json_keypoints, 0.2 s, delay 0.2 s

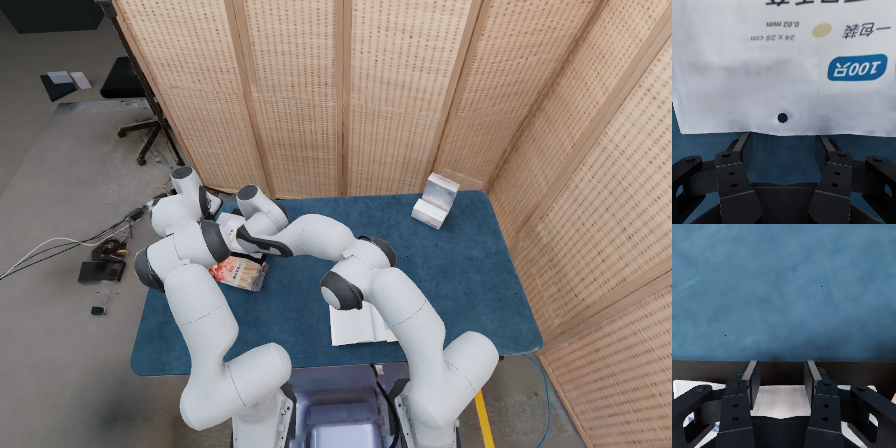R 574 273 41, 5 -5 -100, -95 31 -6, 36. L 667 527 32, 3 2 -100, -94 34 -2, 50. Camera -169 29 1227, 57 -2 -82, -3 -100 0
{"right": {"points": [567.5, 278.7, 160.3, 600.3, 264.1, 42.4, 547.2, 281.6, 38.8]}, "left": {"points": [662.8, 523.6, 151.6, 633.9, 538.3, 30.9, 699.6, 514.8, 32.5]}}

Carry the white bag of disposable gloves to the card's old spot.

{"right": {"points": [571.5, 283.7, 166.3, 605.1, 271.4, 48.3, 552.1, 289.4, 44.7]}, "left": {"points": [661.7, 514.0, 154.9, 628.2, 525.3, 35.0, 694.4, 502.9, 34.8]}}
